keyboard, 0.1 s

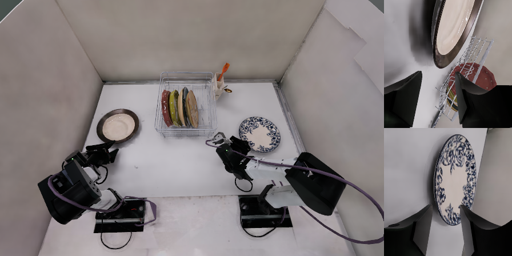R 249 784 380, 30 43 85, 47 -84 27, 41. L -383 796 375, 3 49 87, -8 -87 49, 47. Camera 852, 0 86 52, 100 0 0

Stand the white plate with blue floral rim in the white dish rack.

-
